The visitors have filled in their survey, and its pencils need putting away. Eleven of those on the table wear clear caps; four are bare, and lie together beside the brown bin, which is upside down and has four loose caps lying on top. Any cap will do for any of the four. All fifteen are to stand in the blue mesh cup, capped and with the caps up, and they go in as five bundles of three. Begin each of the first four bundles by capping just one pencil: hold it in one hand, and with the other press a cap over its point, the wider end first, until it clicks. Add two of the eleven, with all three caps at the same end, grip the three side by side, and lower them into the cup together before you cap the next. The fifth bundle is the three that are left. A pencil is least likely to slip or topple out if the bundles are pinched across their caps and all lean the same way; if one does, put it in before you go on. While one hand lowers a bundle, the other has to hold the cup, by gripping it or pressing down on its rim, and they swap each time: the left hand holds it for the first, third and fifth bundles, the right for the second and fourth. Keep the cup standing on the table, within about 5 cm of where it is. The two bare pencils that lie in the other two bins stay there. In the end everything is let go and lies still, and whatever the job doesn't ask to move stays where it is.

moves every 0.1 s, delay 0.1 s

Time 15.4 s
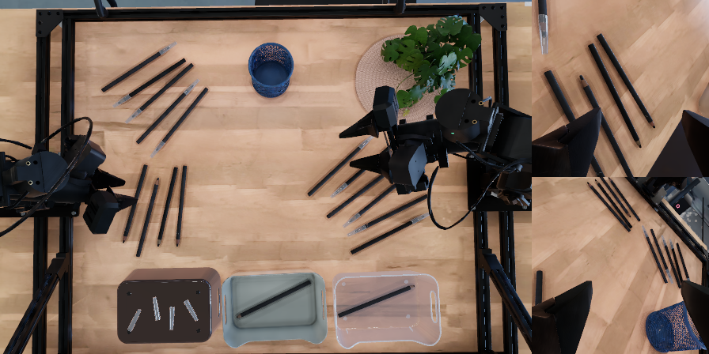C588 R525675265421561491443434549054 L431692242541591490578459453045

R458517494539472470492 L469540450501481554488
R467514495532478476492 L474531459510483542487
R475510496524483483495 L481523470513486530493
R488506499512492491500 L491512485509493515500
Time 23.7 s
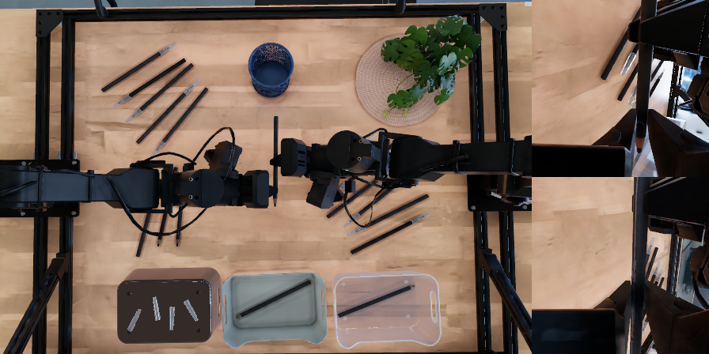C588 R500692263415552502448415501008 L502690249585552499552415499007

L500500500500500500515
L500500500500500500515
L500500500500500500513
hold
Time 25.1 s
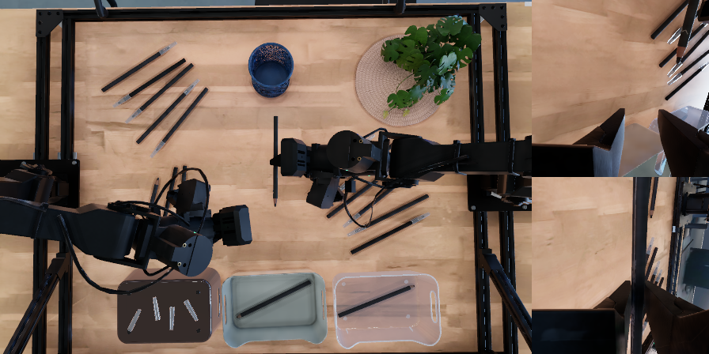C588 R500692263415552502448415501008 L481685224554584506582446522021

L460497439492485533500
L461496439492485533506
L460496439492484532506
L468497452494488525500
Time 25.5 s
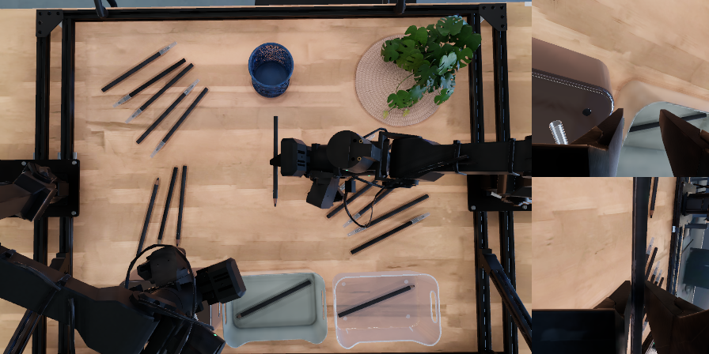C588 R500692263415552502448415501008 L467684202516599503590484541026

L477497464495491519500
L490499482498496510500
L496499494500498503500
hold
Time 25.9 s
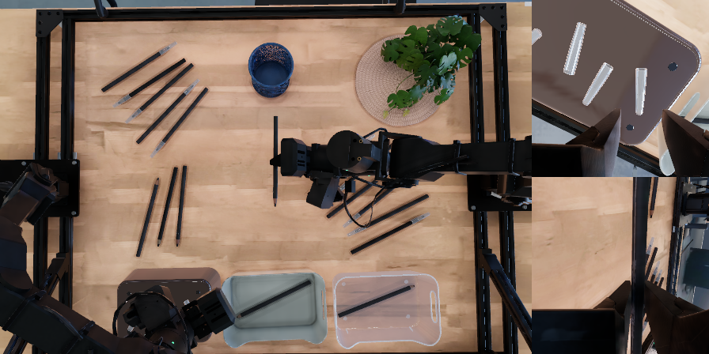C588 R500692263415552502448415501008 L462683192499600500587501549027

hold
hold
hold
L500502501
L499504501
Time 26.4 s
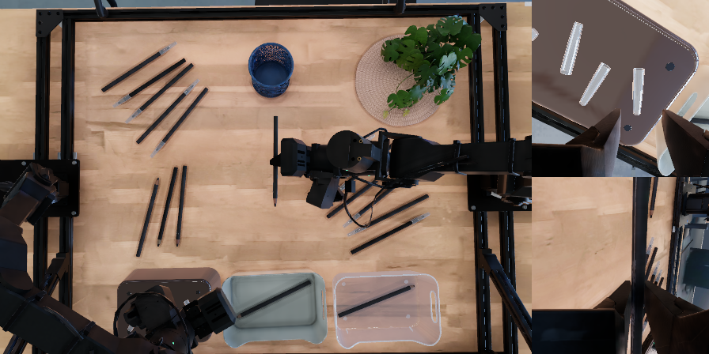C588 R500692263415552502448415501008 L462684193500600500587500549027

L499505502
L499504502
L499504502
L499504502
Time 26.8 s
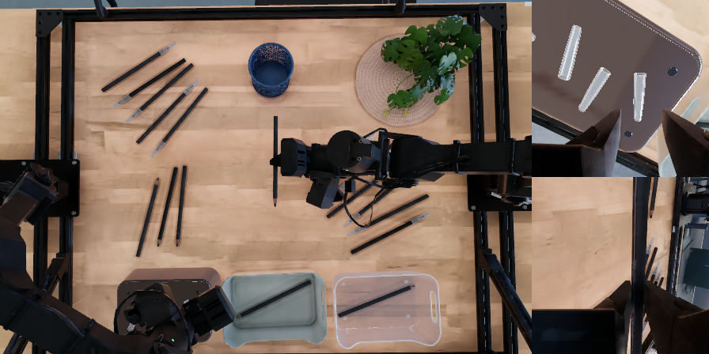C588 R500692263415552502448415501008 L461686193500600500587500549027

L499505502
L499504501
L499505502
L499505502500499500500
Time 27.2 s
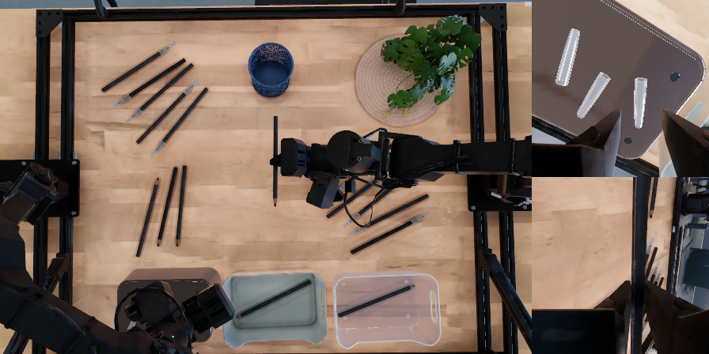C588 R500692263415552502448415501008 L461687194500600500587500549027

L499505502
L499504502
L499505501500500500496
L500505501
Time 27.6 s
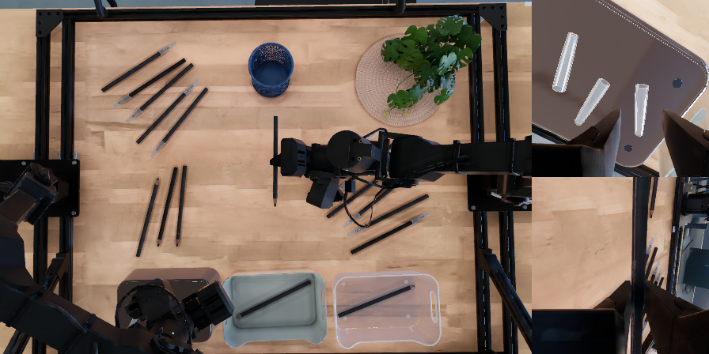C588 R500692263415552502448415501008 L460689194500600500587500550026

L500505501
L500503501
L499503500
L500504500
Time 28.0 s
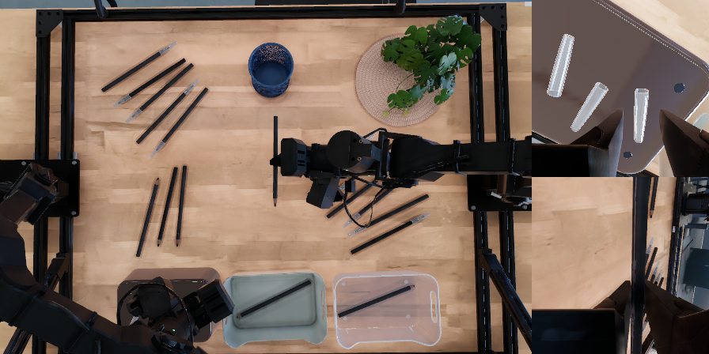C588 R500692263415552502448415501008 L460690194500600500587500550023

L500506500
L500504500
L500504501
L500505501
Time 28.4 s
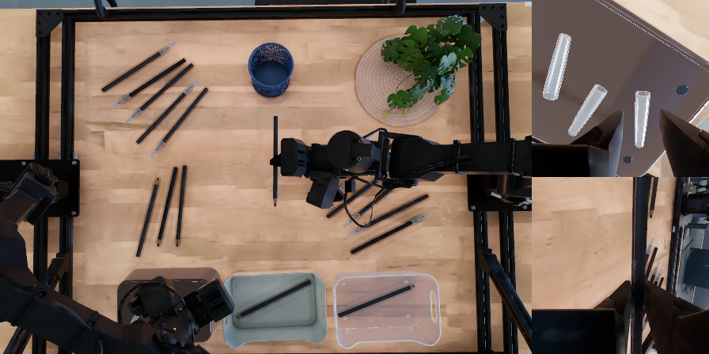C588 R500692263415552502448415501008 L460692194500600500587500550023

L499506500
L500504500
L500504500
L500500500
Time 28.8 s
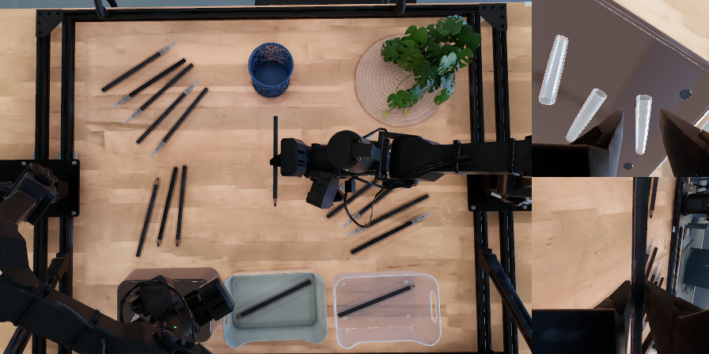C588 R500692263415552502448415501008 L460693194500600500587500550023

L500500500
hold
hold
hold
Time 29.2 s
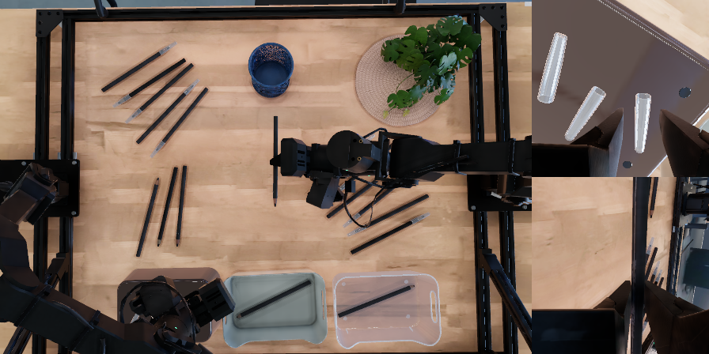C588 R500692263415552502448415501008 L461693194500600500587500550023

L500500500500500500476
L500500500500500500476
L500500500500500500488
L500500500500500500491
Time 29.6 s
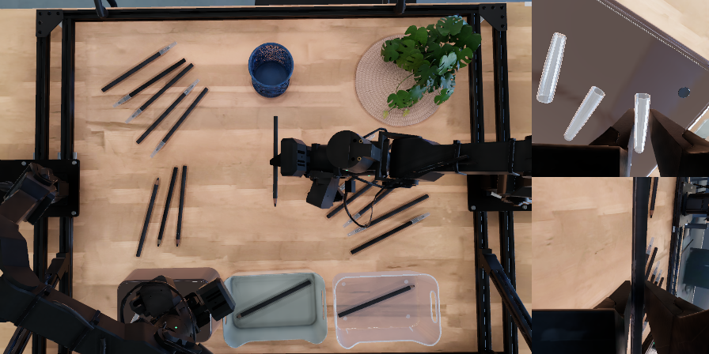C588 R500692263415552502448415501008 L461693194500600500587500550009

L500500500500500500491
L500500500500500500491
hold
L502487503500500499491
L504475506500501498491
L524478525505510479491
L544488542510518462491
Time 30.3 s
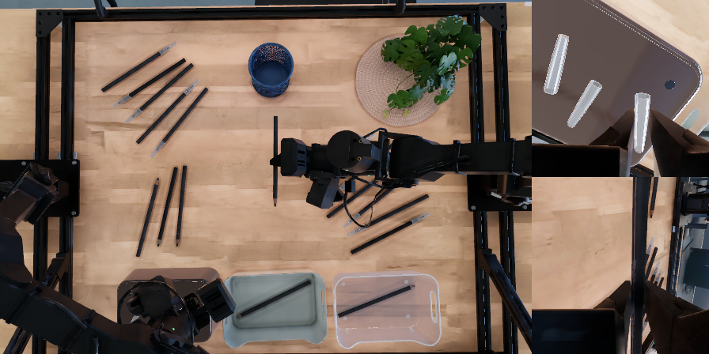C588 R500692263415552502448415501008 L466686201517598503589483542009

L555495551512520454491
L554495551511520455491
L548497546511518460491
L544496542510517463491
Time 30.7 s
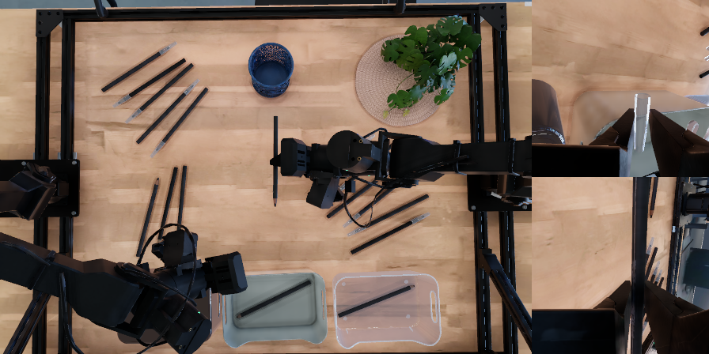C588 R500692263415552502448415501008 L485686218566575505574434514009

L539503533507513472491
L537509527505510480491
L529511515502505490491
L522513509501501497491
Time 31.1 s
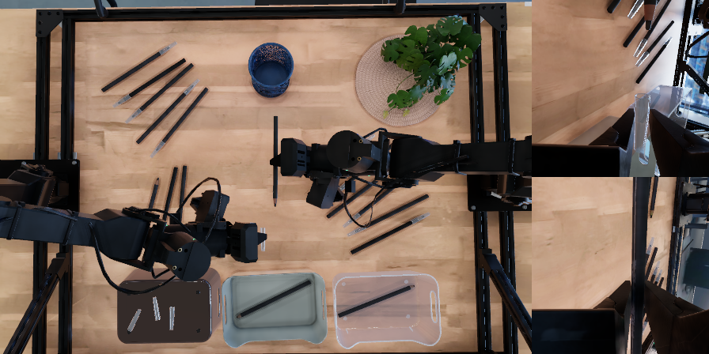C588 R500692263415552502448415501008 L499688230585552499552415500009

L511507503
L503503502
hold
hold
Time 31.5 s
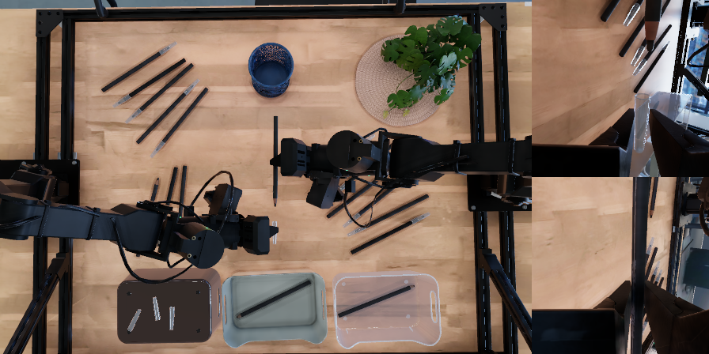C588 R500692263415552502448415501008 L502691231585553499553415500009

L500499504
L501498509
L501499518
L501500524
L501500524
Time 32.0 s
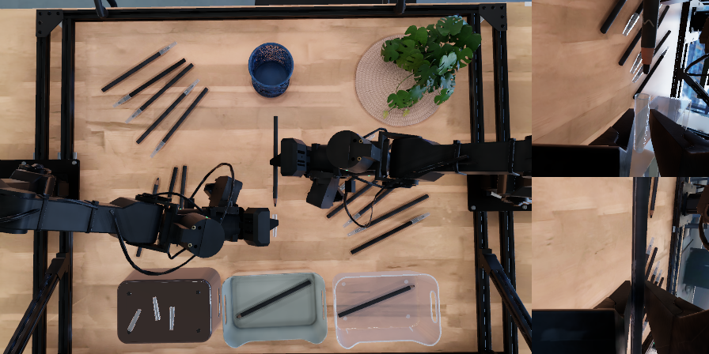C588 R500692264415552503448415501008 L502690237585553499553415500009

L501500522
L500500521
L500500521
L500500517
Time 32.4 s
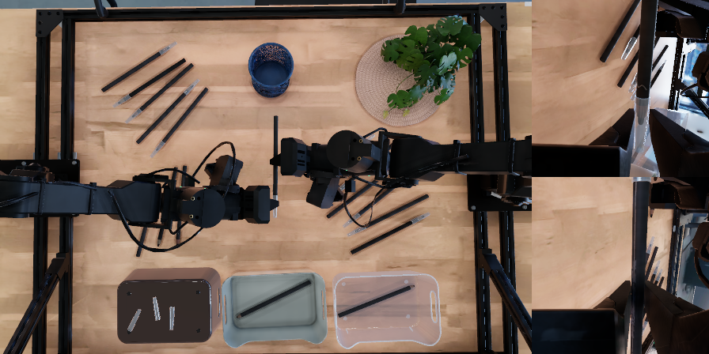C588 R500692264415552503448415501008 L502690244585553498553415499009

L500500513
L500500509
R499500497 L500500506
R499500496 L500501505
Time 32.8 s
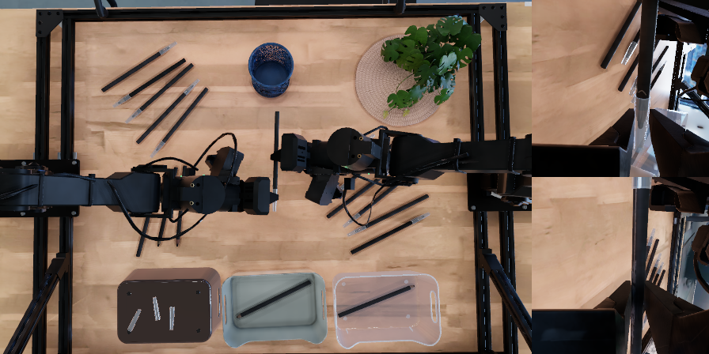C588 R500692266415552505448415502008 L502690246585553496553415499009

R500500496 L500500505
R500500496 L500500505
R500500496 L500500505
R499499496 L500500505
R500500496 L500500505
R500500496 L501500505
R500500496 L501500505
R499500495 L500500505
R500500496 L500500505
R499499496 L500500505
R500500499 L500499502501498500515
R500500502 L500499499501498500515
L500500500501498500512
R500500502
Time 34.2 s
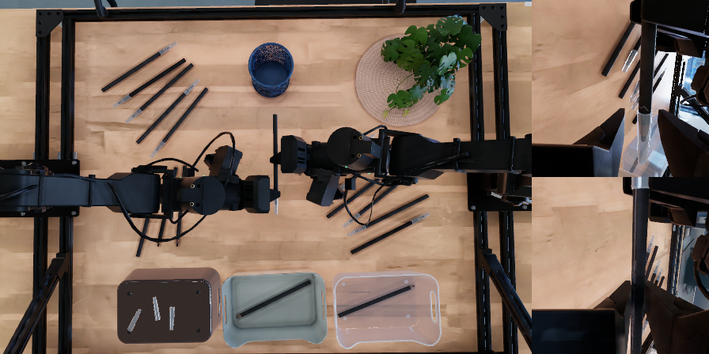C588 R500692265415552502448415501008 L502690247585553499553415499023

R502504501500501491493 L486493501
R503509500500501483493 L472487503
R506515501499501468493 L451492513513509502500
R508520501499500458493 L436502522526517504500
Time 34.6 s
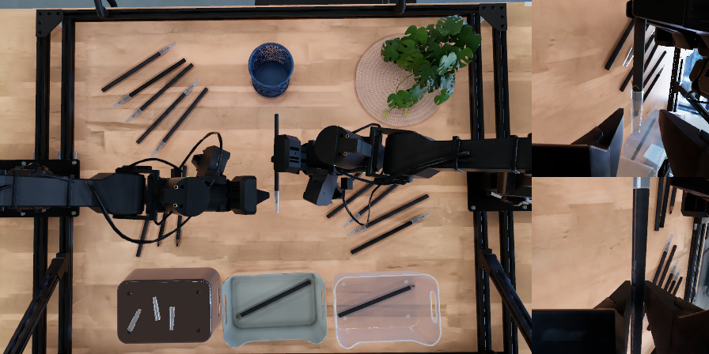C588 R500694265428569503431428502008 L492686249585553499553416494023

R511520500498500452493 L429510528533522505500
R513522499498500450493 L430511528533522506500
R510516499499500460493 L444509523527517505500
R508512500499500470493 L458507516520514503500
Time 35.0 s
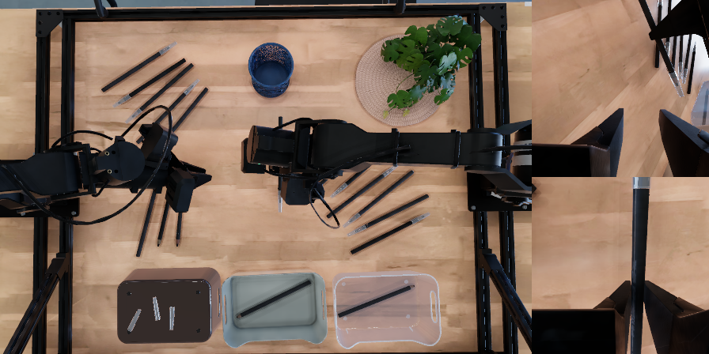C588 R505704265490599502401490502008 L463690259579561499550436442023

R504507501500500485493 L479502509509507501500
R503502501500500494493 L493501503503502500500
hold
hold
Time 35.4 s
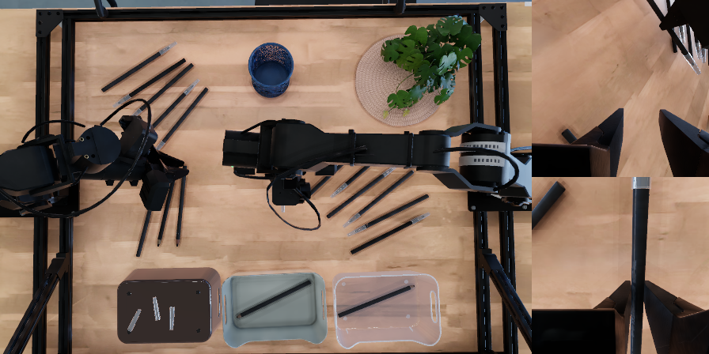C588 R506705265499600501400499502008 L459690260579562499547439436023

hold
hold
hold
hold
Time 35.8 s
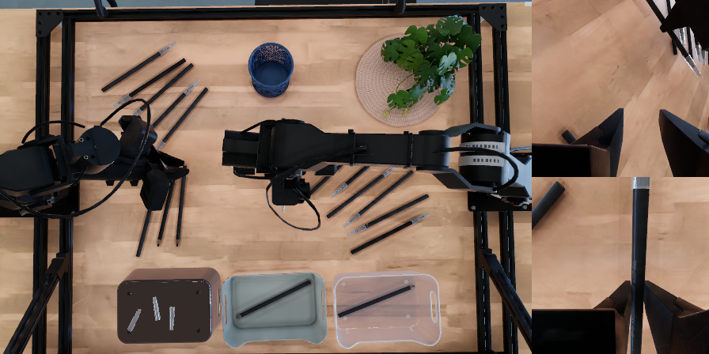C588 R506705265499600501400499502008 L459690261579562500547439437023

hold
R500502500
R500505500
R500506500
R500505500
R501505500
R500505500
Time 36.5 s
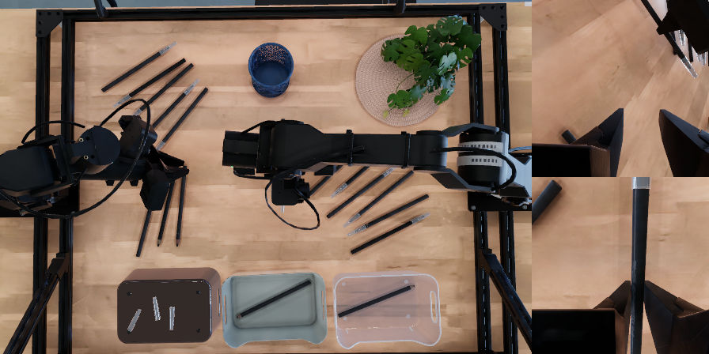C588 R506707265499600501400499502008 L459690261579562500547439437023

R500506500
R500505500
R500505500
R500505500
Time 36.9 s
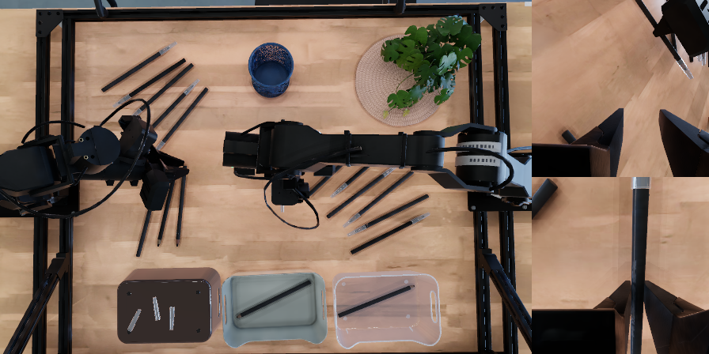C588 R506709265499600501400499502008 L459690261579562500547439437023

R500505500
R501505500
R501505500
R500505500
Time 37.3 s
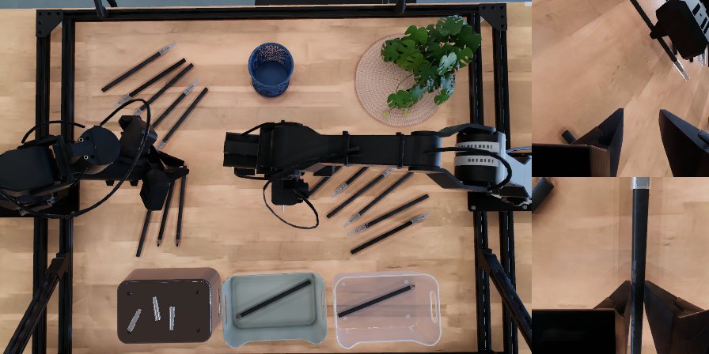C588 R506711265499600501400499502008 L459690261579562500547439437023

R500506500
R500504500
R500504500
R500504500
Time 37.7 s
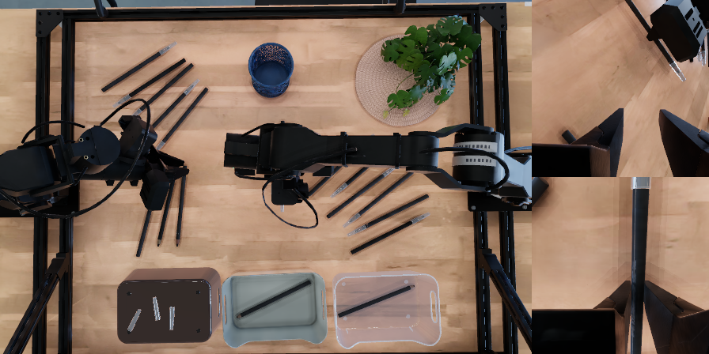C588 R506712265499600501400499502008 L459690261579562500547439437023

R501506500
R501504500
R500504500
R500505500
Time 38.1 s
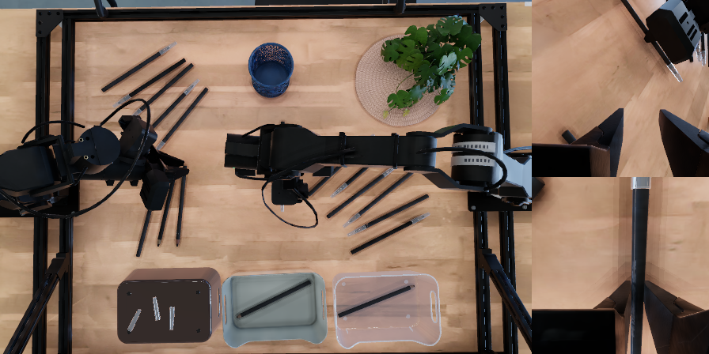C588 R506714265499600501400499502008 L459690261579562500547439437023

R500506500
R500504500
R501504500
R501505500
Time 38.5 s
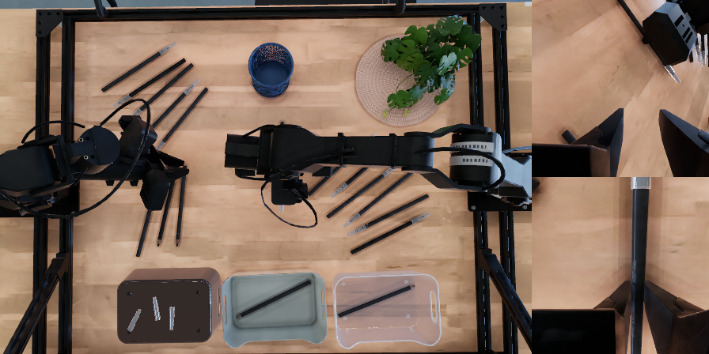C588 R506715265499600501400499502008 L459690261579562500547439437023

R500500500
R500500500
hold
hold
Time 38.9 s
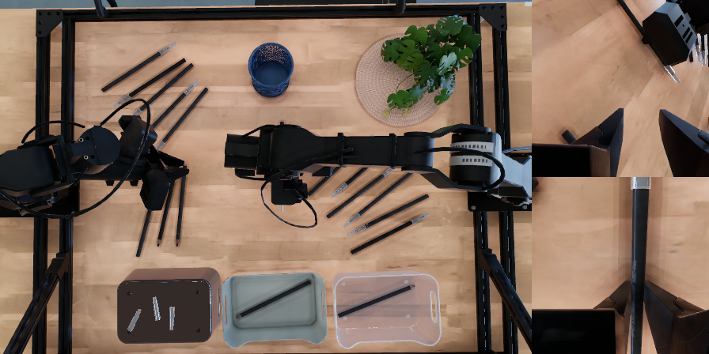C588 R506715265499600501400499502008 L459690261579562500547439437023

hold
R500501500500500501514
R500501500500500501506
hold
hold
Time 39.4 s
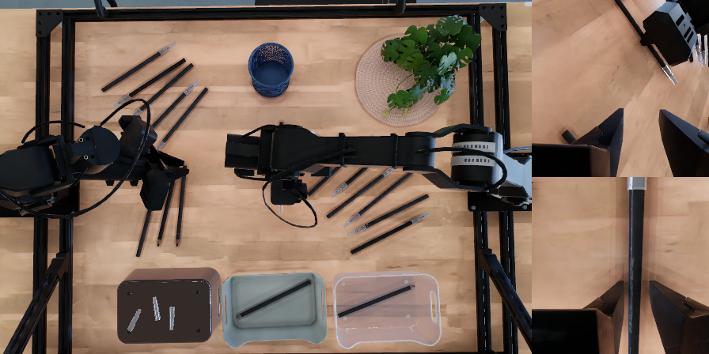C588 R505715265498600501400497502014 L459690261579562500547439437023

hold
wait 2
R507490499500503499500 L496505506500500508500
R513480497500507499500 L493509512501500516500
R538481492499524500507 L487516524501500530500
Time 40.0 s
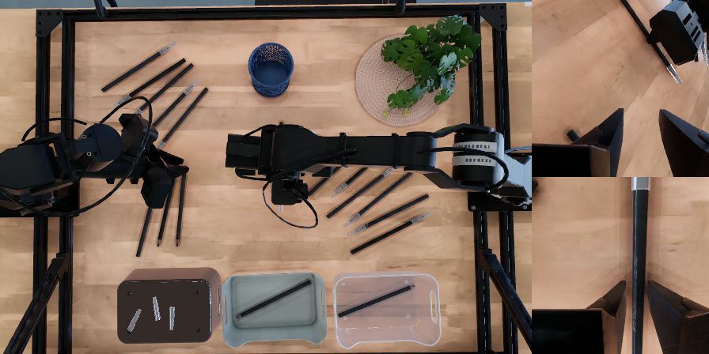C588 R508712264499600501400499506014 L458692263572569500554444437023

R559487488499539501507 L482522533501500540500
R570493486499547501511 L478524537502500545506
R568492485499546501507 L478524536502500545506
R555493489499537501507 L483517528502500535505
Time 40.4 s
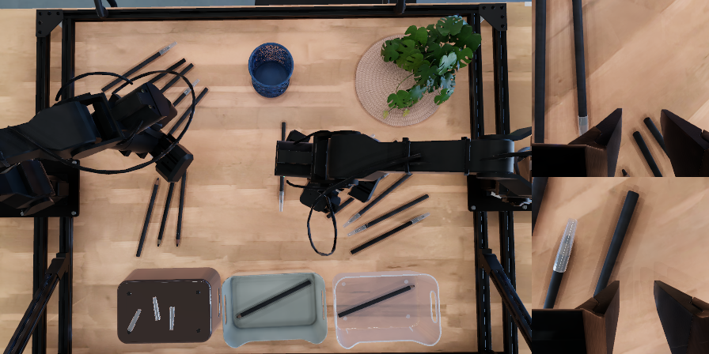C588 R536707259499600502424498565026 L449702278516599501576488436028

R541495491499527500500 L487512520501500525500
R520497496500513500500 L495506509500501512500
R506499499500505500500 L499502503500500503500
hold
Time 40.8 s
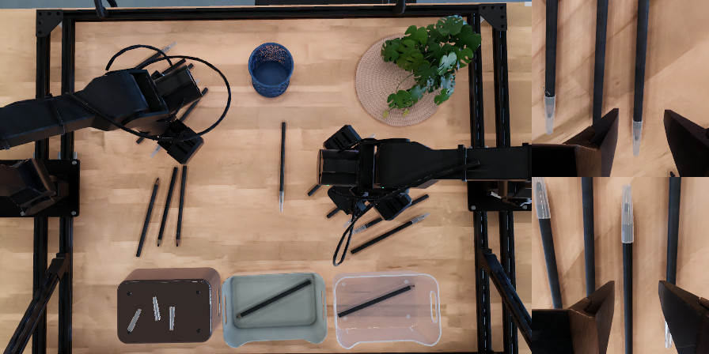C588 R544705258499600502437498578029 L446704281500600501577500436029

hold
hold
hold
R501509499500499501494
R503519497500498501494
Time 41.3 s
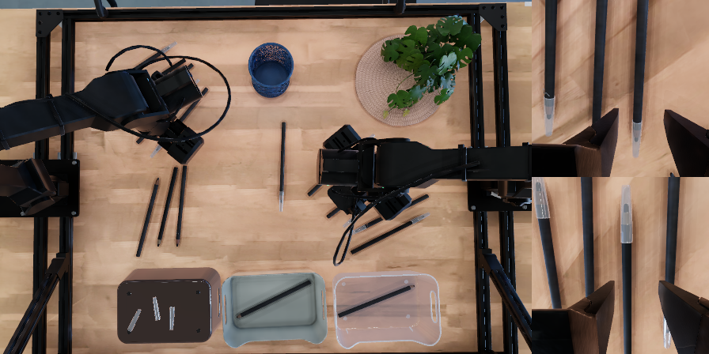C588 R544706258499600502437498578027 L446704281500600501577500436029

R503523498500498500494
R502522499
R501515500
R501509500
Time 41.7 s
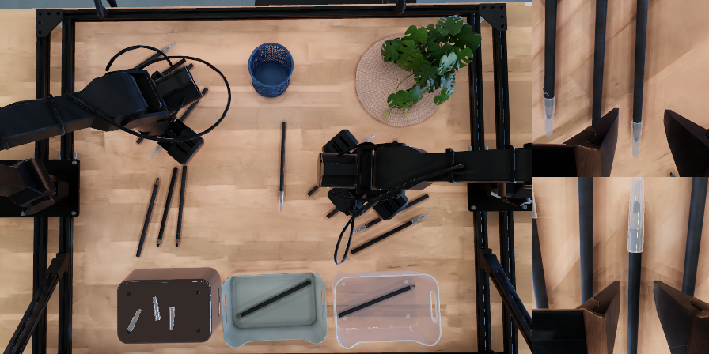C588 R544715257499600502435498576022 L446704281500600501577500436029

R500503500
hold
hold
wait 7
R501501500500500500478
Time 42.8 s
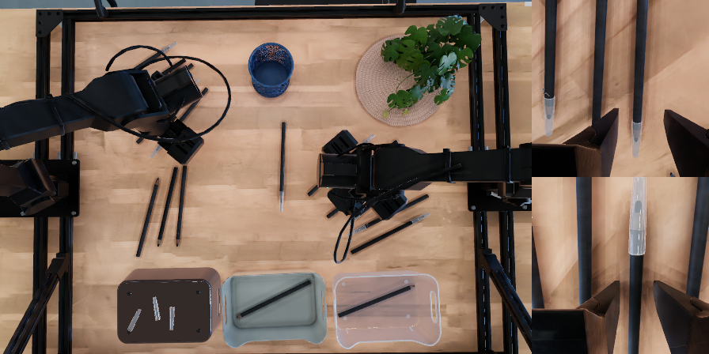C588 R544715257498600501435498576016 L446704281500600501577500436029

R501500500500500500478
R500500500500500500489
R500500500500500500493
R501500500500500500493
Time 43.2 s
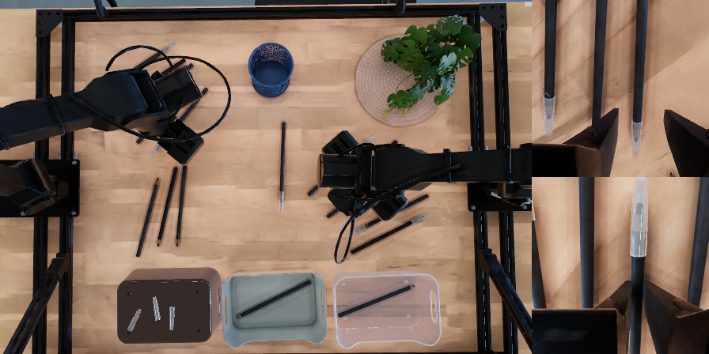C588 R544715257498600501435498576007 L446704281500600501577500436029

R500500500500500500493
R497489500
R495477500500499500493
R471477501501479500493
R449482501501460500493
R434487501501451501493
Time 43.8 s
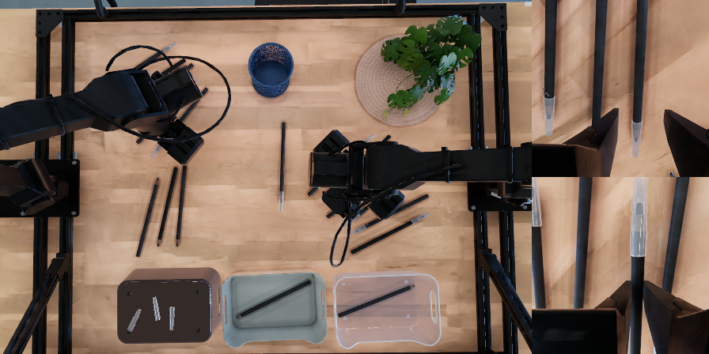C588 R530707257498600501413497549007 L446704281500600501577500436029

R435490501501452500493
R448493501501462500493
R463494501501472500493
R483497500500487500493
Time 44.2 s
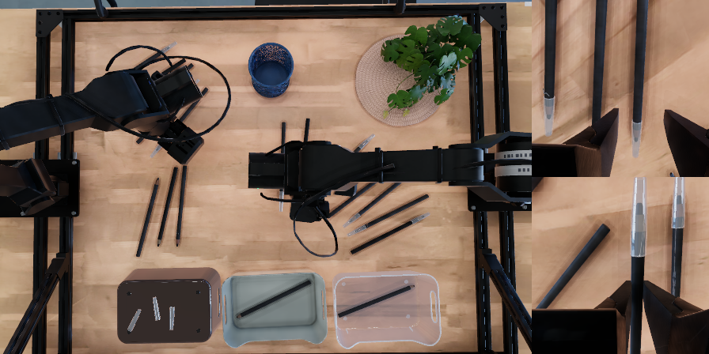C588 R513705257499600501400498506007 L446704281500600501577500436029

R494498500500496500493
hold
hold
hold
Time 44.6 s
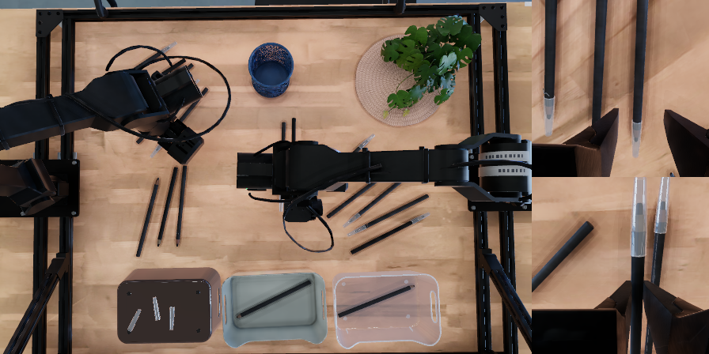C588 R511705257499600501400499502007 L446704281500600501577500436029

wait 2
R492500499
R484502498
R475507497500499501493
R469511496
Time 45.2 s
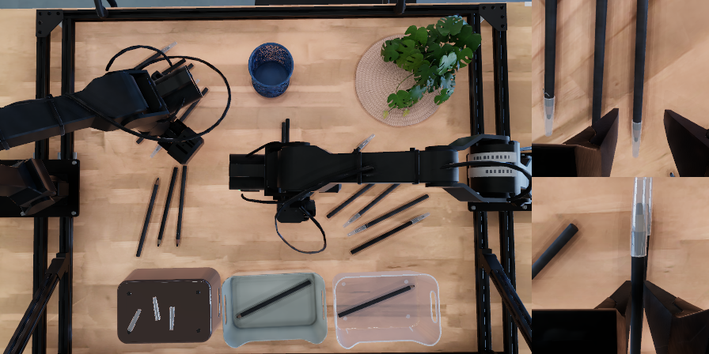C588 R506706257498600501400498502007 L446704281500600501577500436029

R479518498
R492523500
R500519500
R500512500
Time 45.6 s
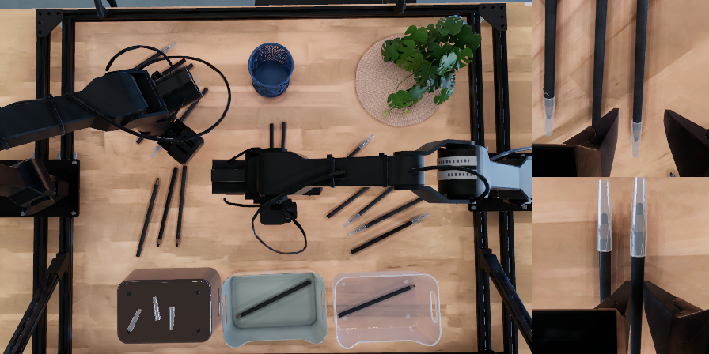C588 R500714256498600501400498501007 L446704281500600501577500436029

R500504500
hold
R501501500500500499514
R501501500500500499507
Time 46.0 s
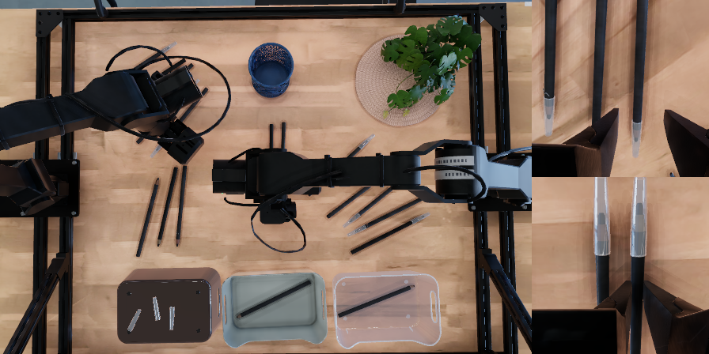C588 R500715256498600501400498501012 L446704281500600501577500436029

R500500500500500500505
hold
hold
hold
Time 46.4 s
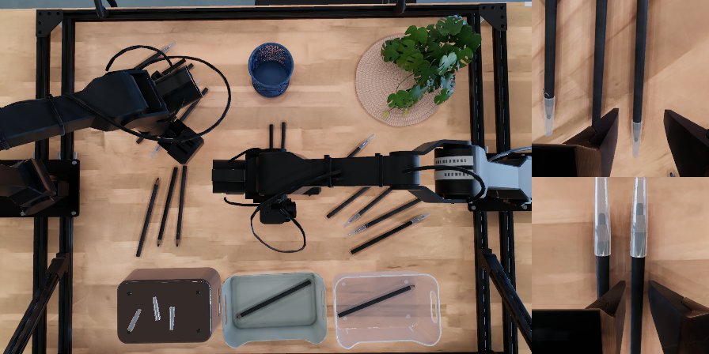C588 R500715256498600501400498501014 L446704281500600501577500436029

hold
R502490499 L495500497
R504480497500500502500 L491500492
R512475487500500514500 L493501493
R523479478501500524500 L498501497
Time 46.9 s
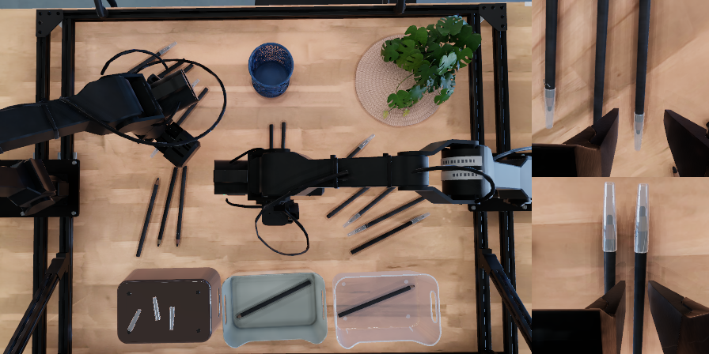C588 R502708254491600501400491501014 L444704279500600501577500436029

R531479468501500532500
R534474464501500536500
R537471462501500539500
R539470461500500541500
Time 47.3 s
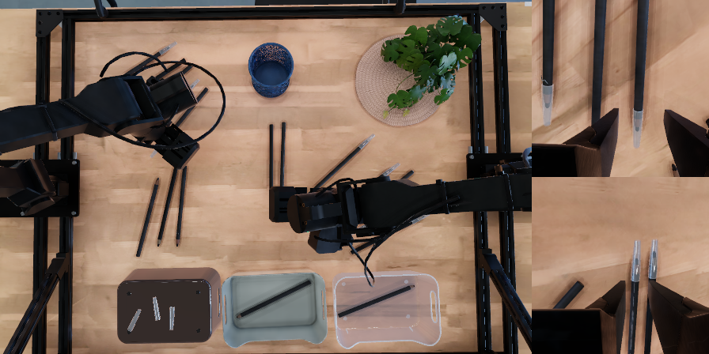C588 R516698240446584502416446500014 L444704279500600500577500436029

R532477470500500532500
R523483478500501523500
R510490491500501511500
R504497497500500503500
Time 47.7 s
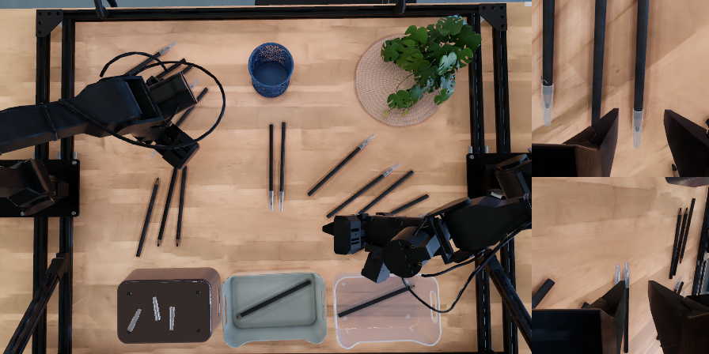C588 R526691231420560502440420501014 L444704279500600500577500436029

hold
hold
hold
hold
